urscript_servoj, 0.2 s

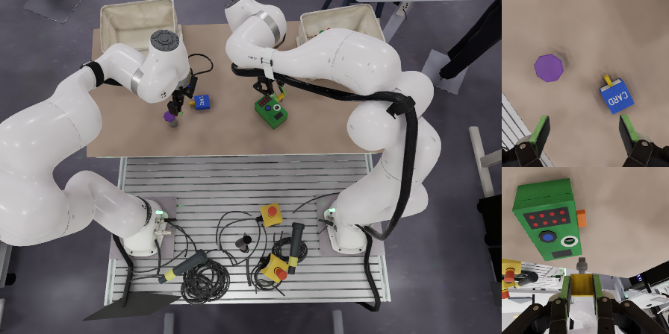R joints 10 20 34 -96 -13 79 15, 397 -123 133, -36 -41 -84, 58 -80 14, 30. L joints -35 -22 4 -143 8 121 -101, 375 211 123, 6 6 -100, 93 -38 3, 81. Camera -141 -26 1069, 28 0 -96, -1 -100 -1
servoj([0.1732, 0.3453, 0.5980, -1.6722, -0.2270, 1.3759, 0.2534]) # right
rq_move(163) # right
servoj([-0.6148, -0.3763, 0.0682, -2.4889, 0.1463, 2.1199, -1.7659]) # left
rq_move(3) # left

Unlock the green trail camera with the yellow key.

servoj([0.1580, 0.4151, 0.6063, -1.6444, -0.1963, 1.3752, 0.1299]) # right
rq_move(255) # right
servoj([-0.6141, -0.3731, 0.0675, -2.4861, 0.1482, 2.1184, -1.7676]) # left
rq_move(0) # left
